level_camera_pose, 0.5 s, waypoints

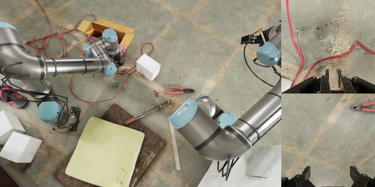R 560 693 556, 2 89 46, -100 -2 10, 88. L -153 1029 627, 1 100 0, -93 0 36, 20. Camera 1099, 1 93 38, 100 -1 0
R640673389502589546400498510088 L462757407501600500407500536020

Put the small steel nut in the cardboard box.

L462772406500600500407500536020
